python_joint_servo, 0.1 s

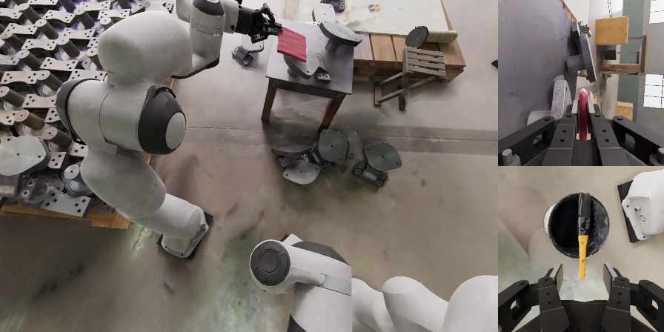R joints -52 27 144 -143 -8 104 75, -20 -41 278, -10 -29 -95, -32 -89 31, 47. L joints 3 10 3 -103 -81 120 -28, 712 287 458, 50 -80 -34, 17 -30 94, 9. Camera 34 100 960, 31 14 -94, 40 -92 0
right.servo_j([-0.903, 0.475, 2.510, -2.495, -0.137, 1.808, 1.317])
right.gripper.move(0.047)
left.servo_j([0.056, 0.180, 0.061, -1.802, -1.405, 2.095, -0.484])
left.gripper.move(0.009)

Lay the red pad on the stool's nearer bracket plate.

right.servo_j([-0.904, 0.476, 2.509, -2.496, -0.137, 1.810, 1.311])
left.servo_j([0.033, 0.199, 0.041, -1.768, -1.452, 2.151, -0.509])
left.gripper.move(0.000)
